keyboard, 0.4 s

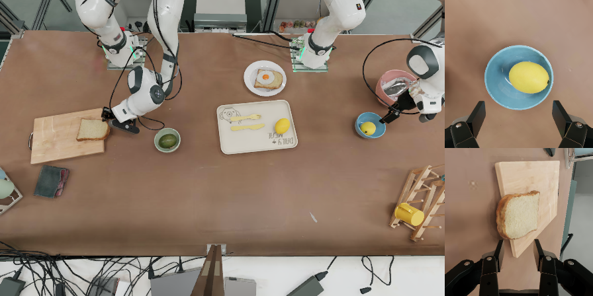R -511 938 454, -79 61 -2, -61 -79 0, 44. L 734 882 460, -2 100 -1, -67 -1 -74, 83. Camera 1035, 1 95 33, 100 -1 0

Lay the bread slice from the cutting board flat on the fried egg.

R> d6 f22 s1 j1 x1
